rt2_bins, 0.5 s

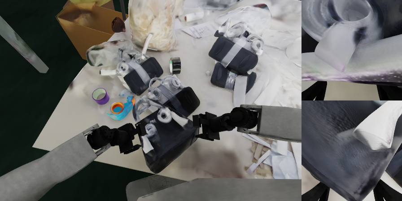R 302 -201 194, 20 49 -85, 94 -33 4, 57. L 342 61 160, 2 -54 -84, -100 -1 -1, 68. Base. Head -15 63. Camera 175 42 840, 44 -12 -89, -27 -96 0

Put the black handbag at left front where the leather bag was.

0 111 98 127 129 130 107 95 132 94 128 128 131 107 62 128 128 128 128 128
